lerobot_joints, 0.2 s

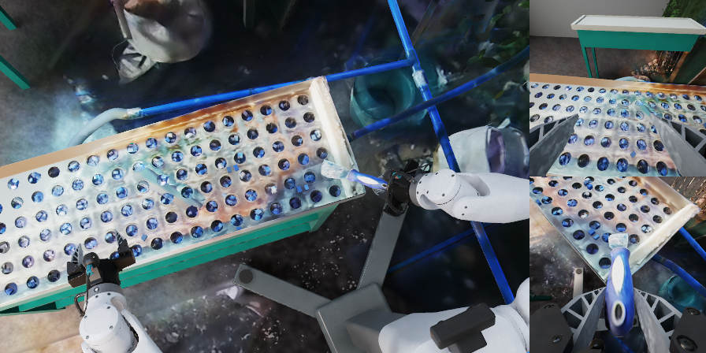R joints -34 -33 29 -130 121 58 -58, 386 -77 151, 43 29 -85, 63 -78 5, 30. L joints 74 5 -71 -73 -82 31 -23, 501 589 265, 82 -1 -57, -1 -100 0, 83. Camera 251 293 1465, 20 -8 -98, -39 -92 0
{"right_j1.pos": -33.7, "right_j2.pos": -32.5, "right_j3.pos": 28.7, "right_j4.pos": -129.7, "right_j5.pos": 120.9, "right_j6.pos": 58.1, "right_j7.pos": -57.7, "right_grip.pos": 36, "left_j1.pos": 73.6, "left_j2.pos": 4.7, "left_j3.pos": -70.7, "left_j4.pos": -73.0, "left_j5.pos": -82.1, "left_j6.pos": 30.9, "left_j7.pos": -23.2, "left_grip.pos": 100}

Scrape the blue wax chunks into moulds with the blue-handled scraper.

{"right_j1.pos": -21.2, "right_j2.pos": -41.2, "right_j3.pos": 17.8, "right_j4.pos": -129.1, "right_j5.pos": 137.3, "right_j6.pos": 47.9, "right_j7.pos": -73.7, "right_grip.pos": 0, "left_j1.pos": 73.6, "left_j2.pos": 4.7, "left_j3.pos": -70.7, "left_j4.pos": -73.0, "left_j5.pos": -82.1, "left_j6.pos": 30.9, "left_j7.pos": -23.2, "left_grip.pos": 100}
